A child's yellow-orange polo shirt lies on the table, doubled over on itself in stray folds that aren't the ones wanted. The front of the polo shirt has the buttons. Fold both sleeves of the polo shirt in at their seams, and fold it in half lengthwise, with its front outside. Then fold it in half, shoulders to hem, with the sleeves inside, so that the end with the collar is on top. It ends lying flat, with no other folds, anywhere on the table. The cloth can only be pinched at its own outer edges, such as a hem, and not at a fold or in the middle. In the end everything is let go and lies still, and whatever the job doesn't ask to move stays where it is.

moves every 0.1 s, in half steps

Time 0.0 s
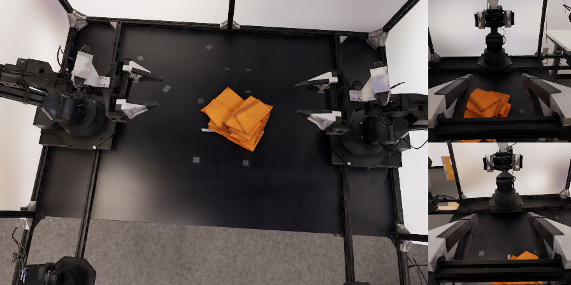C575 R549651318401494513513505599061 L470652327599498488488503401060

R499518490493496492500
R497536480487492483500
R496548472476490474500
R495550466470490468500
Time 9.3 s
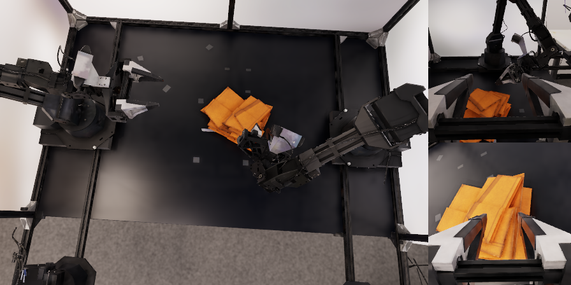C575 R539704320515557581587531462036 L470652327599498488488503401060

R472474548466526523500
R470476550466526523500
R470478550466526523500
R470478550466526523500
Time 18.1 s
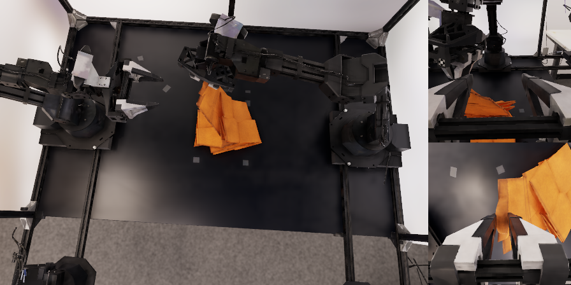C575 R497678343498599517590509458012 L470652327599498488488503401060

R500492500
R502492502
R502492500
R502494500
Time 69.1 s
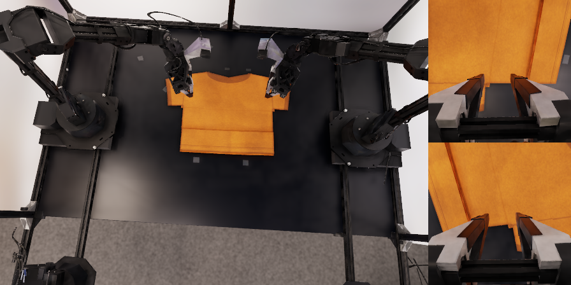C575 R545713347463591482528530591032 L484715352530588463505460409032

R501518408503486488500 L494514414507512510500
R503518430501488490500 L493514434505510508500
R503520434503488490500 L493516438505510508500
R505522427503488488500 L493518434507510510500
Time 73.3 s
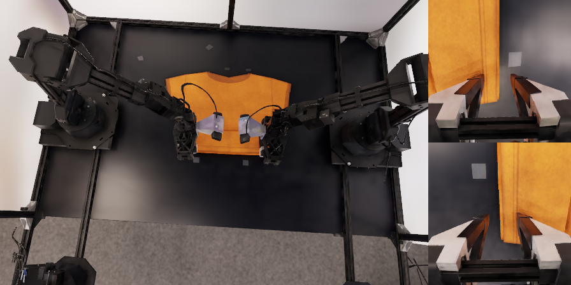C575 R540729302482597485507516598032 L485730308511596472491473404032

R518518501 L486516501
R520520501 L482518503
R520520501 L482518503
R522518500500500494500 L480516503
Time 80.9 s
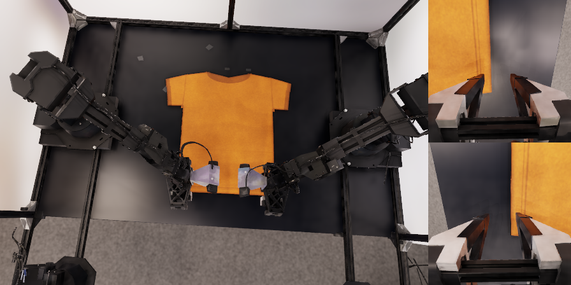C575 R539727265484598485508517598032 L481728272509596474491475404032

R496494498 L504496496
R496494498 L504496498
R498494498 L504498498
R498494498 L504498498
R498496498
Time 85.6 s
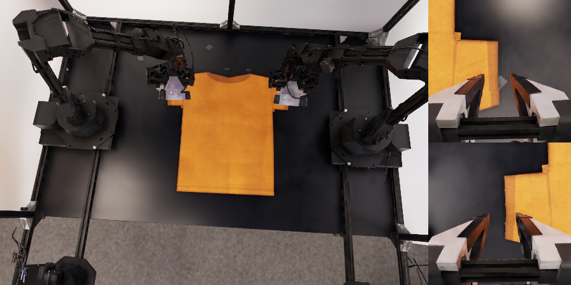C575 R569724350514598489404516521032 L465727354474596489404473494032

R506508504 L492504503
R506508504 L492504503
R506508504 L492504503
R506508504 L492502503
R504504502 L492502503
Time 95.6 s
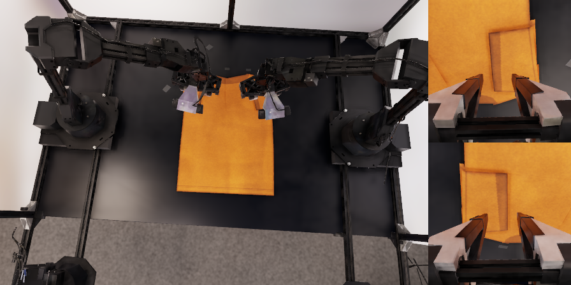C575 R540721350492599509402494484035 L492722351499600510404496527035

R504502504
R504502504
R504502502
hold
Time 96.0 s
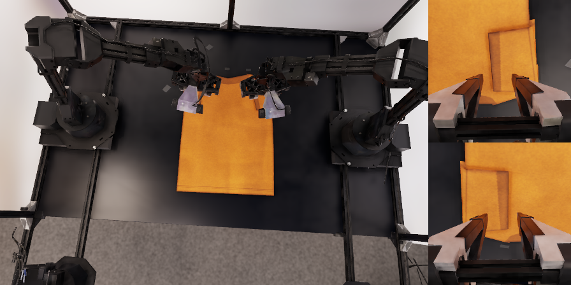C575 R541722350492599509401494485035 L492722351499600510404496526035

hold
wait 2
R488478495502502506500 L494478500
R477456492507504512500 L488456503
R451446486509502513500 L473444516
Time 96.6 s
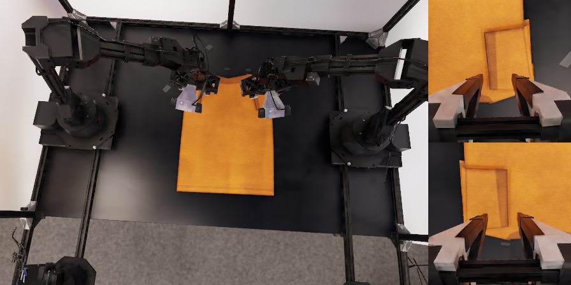C575 R540719350491599510401492487035 L490719352497599510403495526035

R426446479511500515500 L462442527
R414454476511500515500 L452448532
R410468477511500511500 L444460534
R408478477509502509500 L440470535
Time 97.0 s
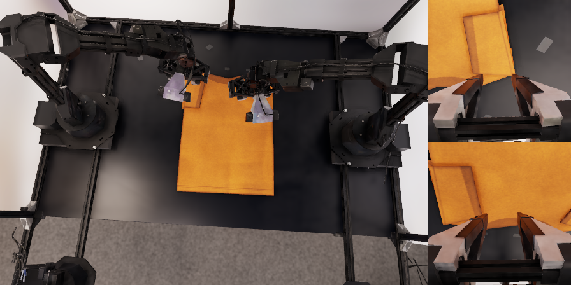C575 R527714347485598516402487488035 L482712357498600510403495525035

R406482477509502509500 L439478537
R433484483507500508500 L460484525
R431488483507500508500 L460488525
R422492482507502510500 L452490530
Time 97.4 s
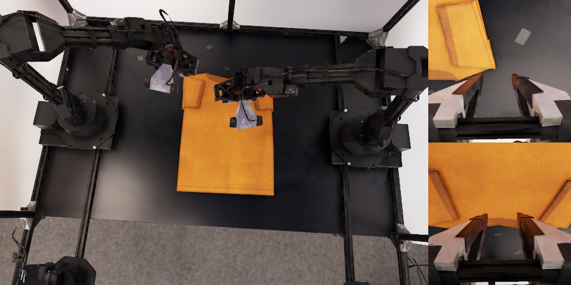C575 R516714345483597519402485489035 L473710362498600509403496526035

R408492477507504512500 L439492539
R432488479505502510500 L458492527
R432490479505502510500 L460496525
R422494482505506512500 L456496527
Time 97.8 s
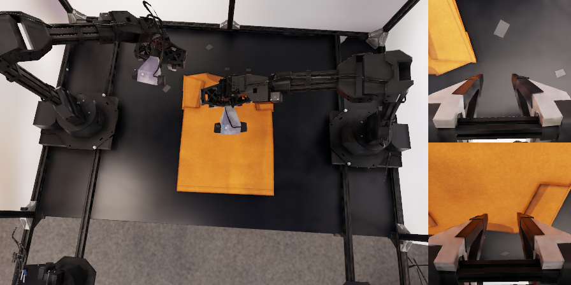C575 R505715342481596522402482492035 L465709368498600509403496526035

R408496477507506514500 L445496536
R432490479505502510500 L462496527
R432492477505504512500 L469494520
R422496478505508514500 L471494518
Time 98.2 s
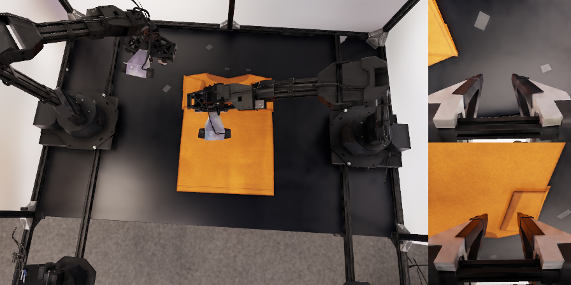C575 R494718340478594526402479496035 L457708373499600509403496525035

R412500477507508516500 L465492521
R434492477505504512500 L475494516
R442492478505504512500 L488496507
R445494484505506512500
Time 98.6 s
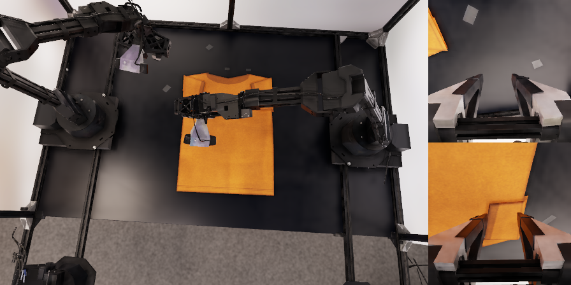C575 R485722338476593529403475499035 L454708375499600509403497525035

R445496482505506512500
R448492482503504512500
R457486483503504512500
R463484487503504512500
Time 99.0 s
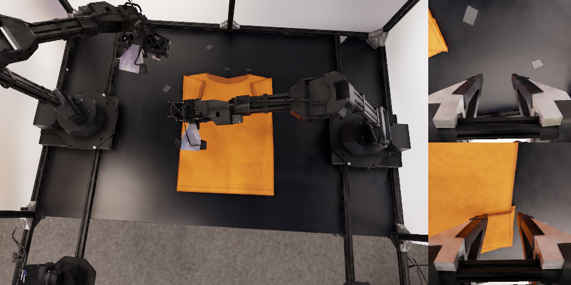C575 R479725337475592531404473503035 L454708375499600509403497526035

R469486488503502510500
R473486488503502508500
R475486486503502508500
R475484486503500508500
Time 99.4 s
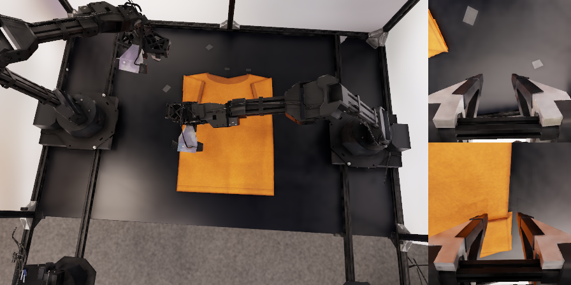C575 R477728337475591532404473504035 L454707375499600509403497526035

R475484486501500508500
R477480488501500508500
R481474489501500508500
R483470489501500508500
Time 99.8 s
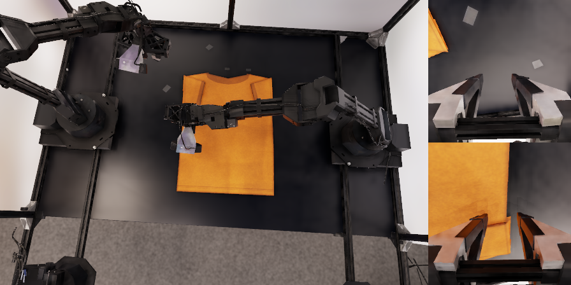C575 R476729336476591533404473505035 L454707375499600509403497526035

R483470489501500508500
R483470489501500508500
R483470489501498508500
R485474491501498508500
R490480495
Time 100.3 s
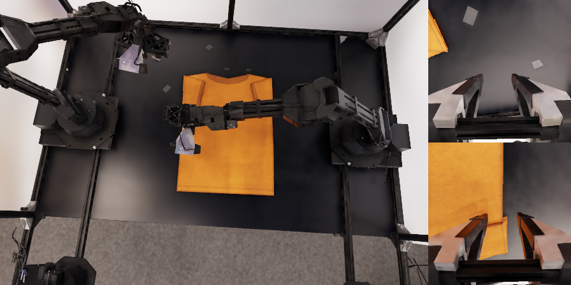C575 R475728335474591532404471504035 L454707375499600509403497526035

R492482499
R494482502
R496484502
R498488502
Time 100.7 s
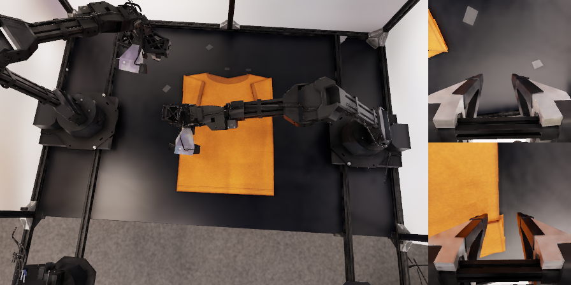C575 R474726335472590532405469504035 L454707375499600509403497526035

R500494502
hold
R502504502
R502504502
R502504502
R502504502
R502504502
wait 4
R500510500
R500520500502500498500
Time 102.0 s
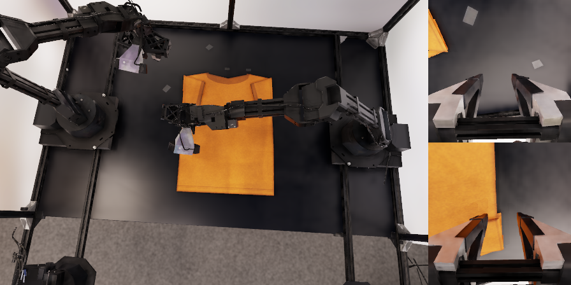C575 R474725335471590533405468504035 L454707375499600509403497526035

R502526502
R504532502
R504534502
R506538502
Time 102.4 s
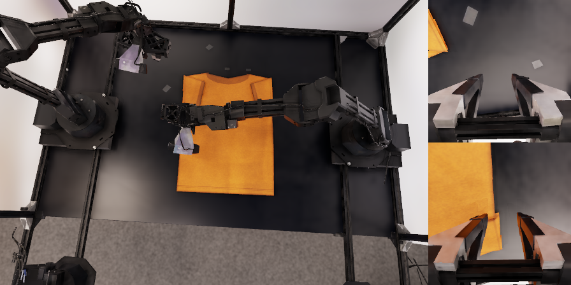C575 R473726335470589533406467504035 L454707375499600509403497526035

R508544501500500494500
R510544501500500494500
R510540499500500494500
R510536499500500494500
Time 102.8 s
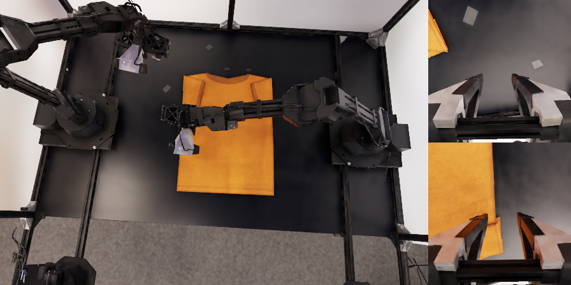C575 R473728335470589533406467504035 L454707375499600509403497526035

R510534499500500494500
R510532501502500494500
R508530499502500494500
R508530501499502492500
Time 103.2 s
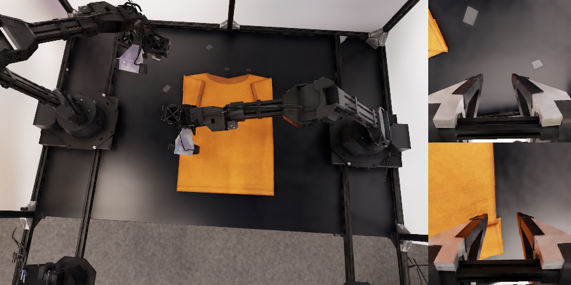C575 R473729335471590533405468504035 L454707375499600509403497526035

R508528499500500494500
R504516500
R500506500
R502506500
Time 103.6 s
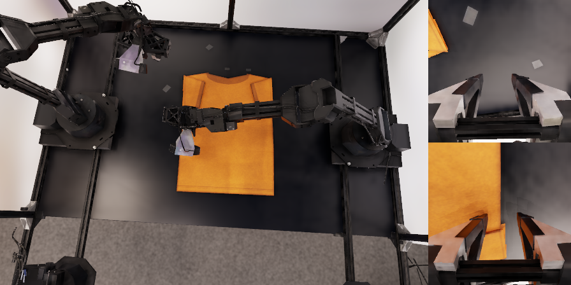C575 R474731335472590533405469504035 L454707375499600509403497526035

R502506500
R502504500
R502504502
R502504500
R502504500
R502504498
hold
R500502500500500498465
R500502500500500498465
R500500500500500500478
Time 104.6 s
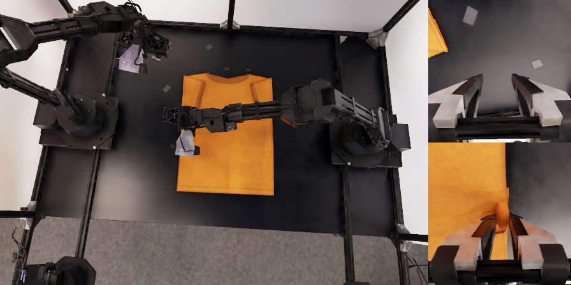C575 R474732335473590534405470504012 L454707375499600509403497526035

R498498500500500500489
R498498500500500500489
R500498500500500500489
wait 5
R504470500500500506490
R510440499501500510490
R520402499501500516490
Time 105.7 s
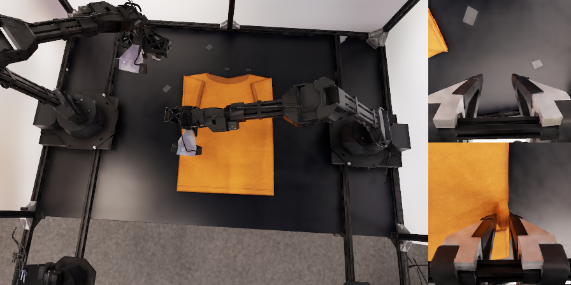C575 R476729335472590533405469504012 L454707375499600509403497526035

R522368498502500524490
R534362497502500526490
R546368495502500524490
R558378494502500522490
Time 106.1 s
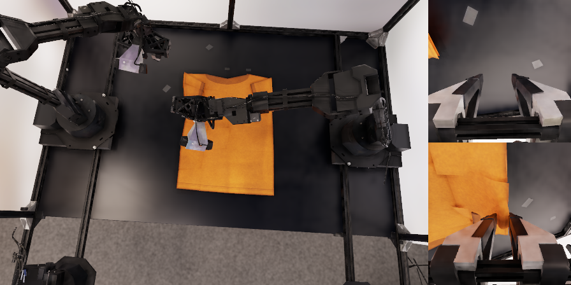C575 R482709335461586534410457504012 L454707375499600509403497526035

R568386491502500522490
R577398488502500522490
R585408486502498522490
R585426486501498518490
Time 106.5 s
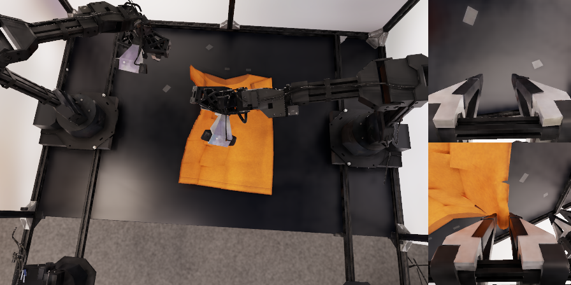C575 R495693334452580535415447504012 L454707375499600509403497526035

R581442486501498516490
R571460489501500514490
R573472488501498512490
R577482488501498512490
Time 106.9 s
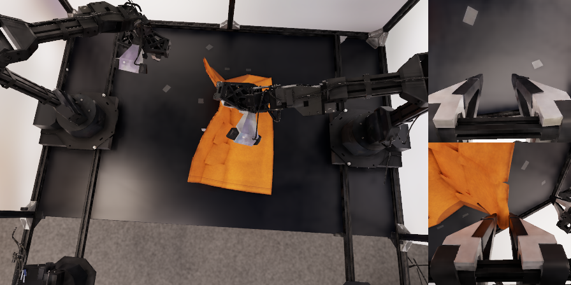C575 R507686333446576535419441504012 L454707375499600509403497526035

R575486488501498512490
R575502488501498512490
R577518488501498512490
R573524488503498510490
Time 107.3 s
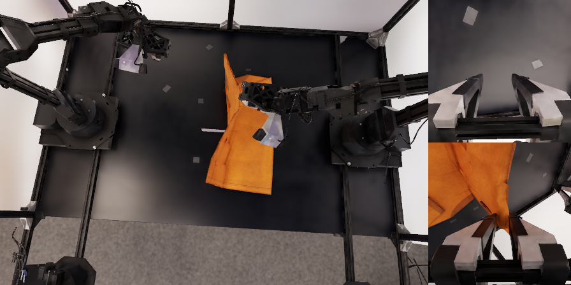C575 R522685332440571536425434504012 L454707375499600509403497526035

R563542489503498508490
R557560490500498506490
R549566490500496504490
R541572491
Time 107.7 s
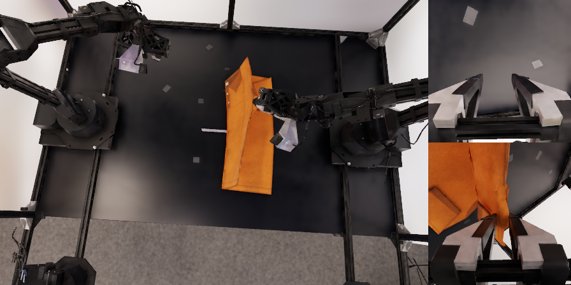C575 R532692332436568536428430504012 L454707375499600509403497526035

R535582491
R531582490
R539582489502496496490
R549582490504494494490
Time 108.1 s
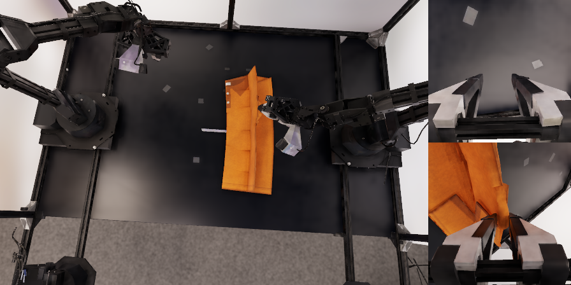C575 R537704331435567536430429505012 L454707375499600509403497526035

R551576490504494494490
R556570492504494494490
R555564490504494494490
R554556492501494492490
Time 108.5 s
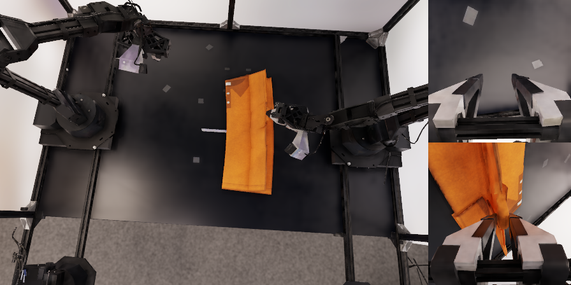C575 R545713330434566536430428504012 L454707375499600509403497526035

R546548493501494492490
R532536496502496494490
R528532496502498494490
R526534494502498494490
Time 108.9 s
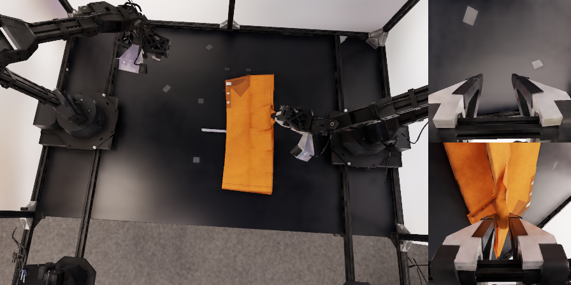C575 R549716329434566535430429503012 L454707375499600509403497526035

R526534496502498494490
R524532496503498492490
R524530498503498492490
R524530498502498494490
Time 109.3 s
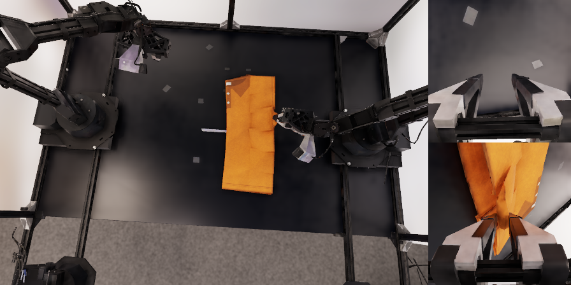C575 R552719329434566535430429503012 L454707375499600509403497526035

R524530498502498494490
R522528498501498492490
R518522499501498492525
R516520499502498494525
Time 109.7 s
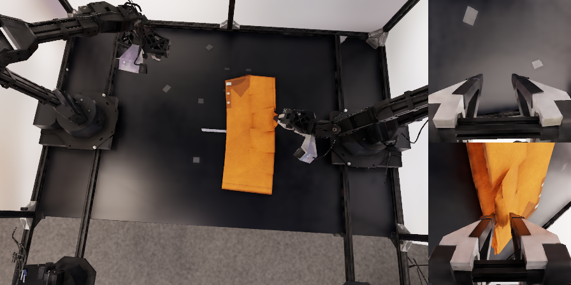C575 R553721329434566535430429503024 L454707375499600509403497526035

R514518499502500494519
R514516499502500494500
R514518499501500492500
R510512499
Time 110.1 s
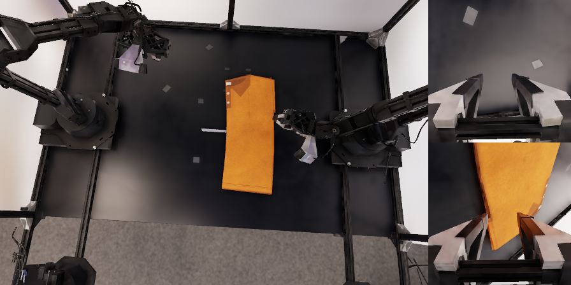C575 R554722329435568535428430502035 L454707375499600509403497526035

R506508500
R504504500
hold
hold
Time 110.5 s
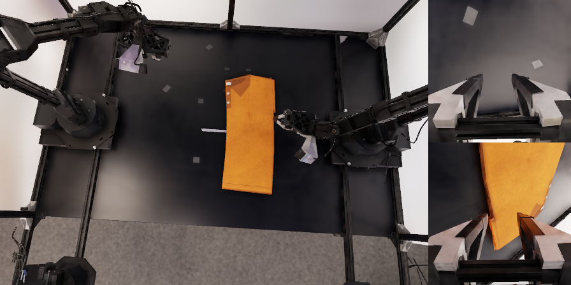C575 R555723329436568535428431502035 L454707375499600509403497526035

hold
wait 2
R502484502496506500500
R504466502492512501500
R491456515484526501500
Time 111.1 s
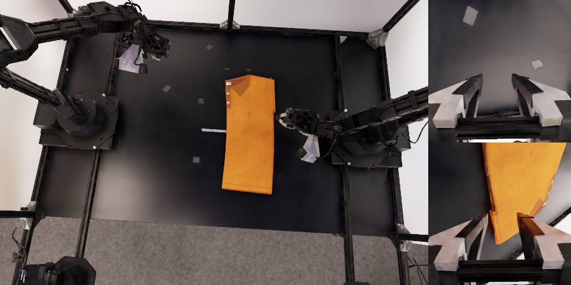C575 R556721330439570537426433504035 L454707375499600509403497526035

R476452530478538504500
R464458549474546504500
R454464558474548504500
R449474566474546502500
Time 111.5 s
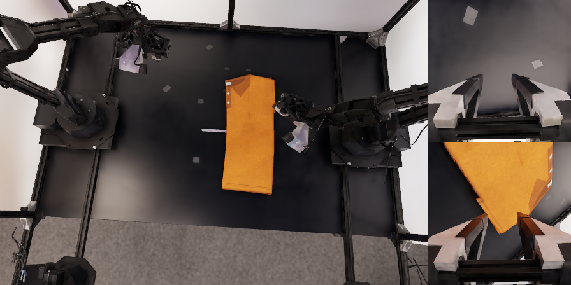C575 R552715338449576541428436529035 L454707375499600509403497526035

R443478568474546502500
R441484573476546504500
R441486573476546504500
R456486549484530505500
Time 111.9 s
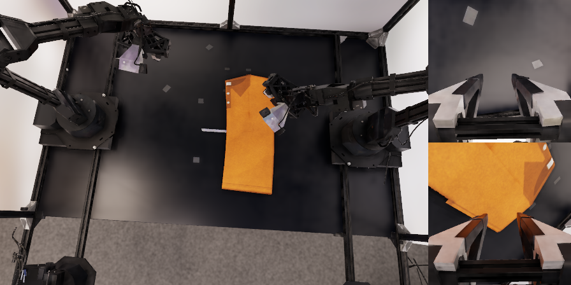C575 R545715349462583542438444554035 L454707375499600509403497526035

R456488551486530505500
R446492558484532503500
R456488551488526505500
R456490555486530505500
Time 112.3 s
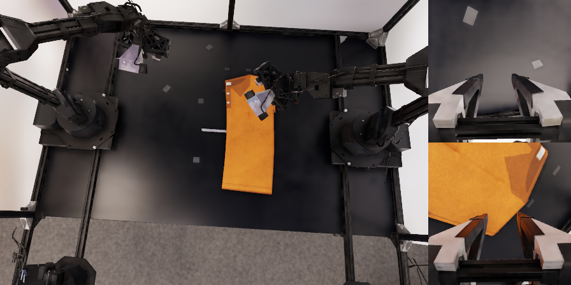C575 R540716356470587540447450568035 L454707375499600509403497526035

R446494560484534505500
R441498571482540503500
R445500572482540503500
R458494553488528505500
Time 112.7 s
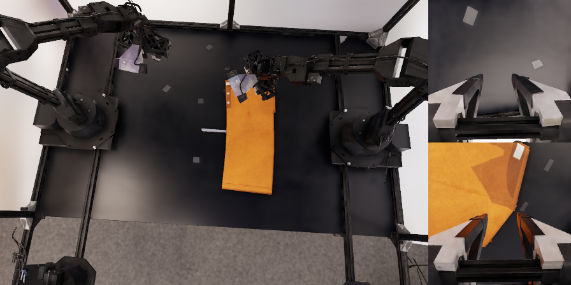C575 R533720366480591536462460583035 L454707375499600509403497526035

R463494545490524507500
R465496539492522507500
R465494539492522507500
R469490536494520506500
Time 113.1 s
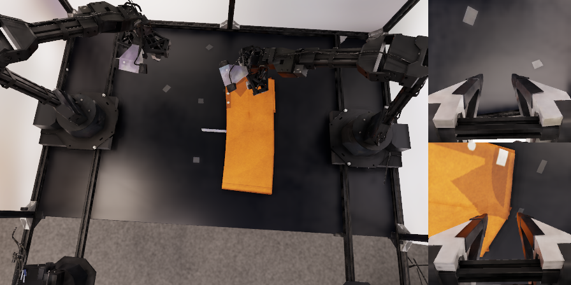C575 R530723370486594532471465589035 L454707375499600509403497526035

R476484530498514506500
R478486524499512508500
R480488522499512508500
R480492524499512508500
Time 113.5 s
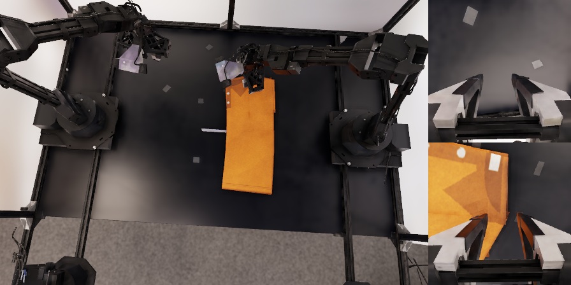C575 R528725372488595530477468592035 L454707375499600509403497526035

R480490526499510508500
R482490523499510508500
R482486523501510508500
R484484521503508508500
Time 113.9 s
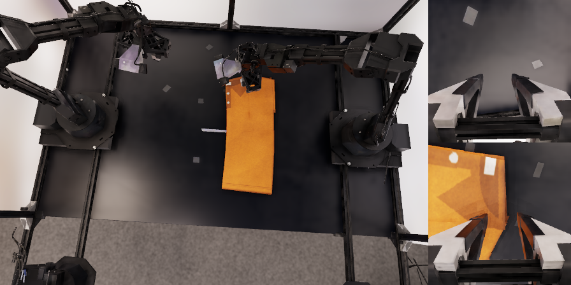C575 R528727373490595528480470593035 L454707375499600509403497526035

R481478517503506508500
R483476517503504508500
R483474517505502510500
R485474517505502510500
